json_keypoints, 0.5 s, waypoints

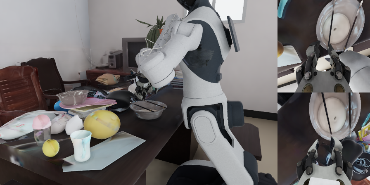R 283 -39 127, -15 45 -88, 62 74 27, 37. L 260 180 150, 23 -22 -95, -33 -94 13, 24. Camera -256 1226 493, 44 -86 -26, -89 -46 0
{"right": {"points": [301.1, -92.7, 232.8, 265.0, -60.3, 119.4, 300.3, -17.9, 134.7]}, "left": {"points": [233.2, 205.4, 263.7, 253.2, 158.8, 152.7, 267.6, 200.2, 146.7]}}

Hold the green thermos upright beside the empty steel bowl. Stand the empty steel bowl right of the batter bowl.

{"right": {"points": [280.3, -202.3, 218.3, 256.2, -133.1, 116.2, 318.0, -105.9, 147.1]}, "left": {"points": [280.9, 261.9, 301.9, 310.5, 211.8, 193.8, 318.5, 261.8, 185.0]}}
